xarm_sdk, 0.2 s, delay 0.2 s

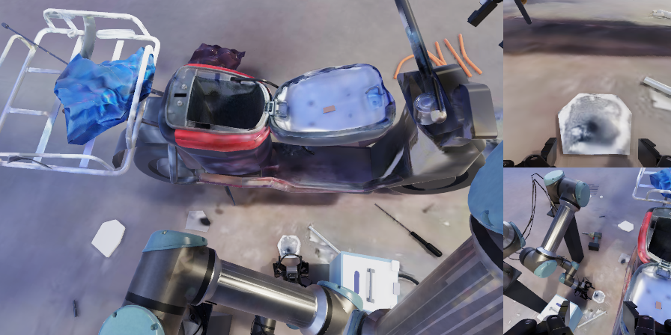R 538 -238 1036, -36 46 -81, 86 50 -10, 62. L 315 22 20, 77 15 -62, 18 -98 -1, 87. Camera 93 28 1397, 41 16 -90, 17 -98 -9
right.set_servo_cartesian([538.2, -237.6, 1036.4, -172.9, -35.1, 115.9])
right.set_gripper_position(599)
left.set_servo_cartesian([314.8, 21.8, 20.4, -179.4, -52.0, 10.1])
left.set_gripper_position(847)

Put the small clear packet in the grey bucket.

right.set_servo_cartesian([538.1, -237.4, 1036.6, -172.8, -35.1, 115.8])
right.set_gripper_position(601)
left.set_servo_cartesian([313.9, 21.3, 22.1, -179.7, -57.1, 9.7])
left.set_gripper_position(850)
